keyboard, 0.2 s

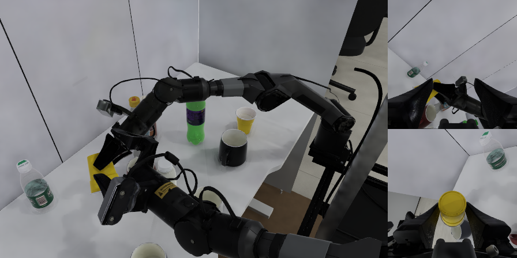R -202 516 459, -62 45 -64, -9 77 63, 55. L -154 416 387, -76 -5 64, 41 -81 42, 89. Camera 754, 0 67 74, 100 0 0

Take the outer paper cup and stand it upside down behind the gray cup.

R> a2 f16 s9 i7 q2 j3 x3
